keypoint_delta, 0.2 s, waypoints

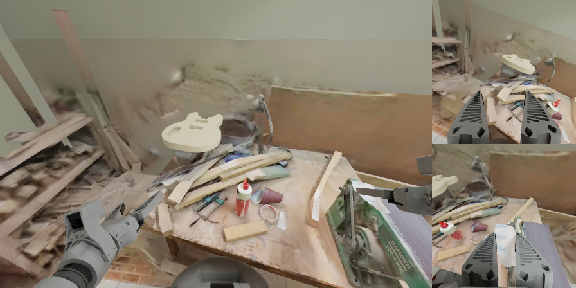R 485 392 332, 7 69 72, 100 0 -10, 54. L -236 423 323, 0 38 92, 94 -31 13, 119. Base. Camera 740, 0 55 84, 100 0 0

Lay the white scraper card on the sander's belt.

R543500485511508491490508493 L500500500 B500500500
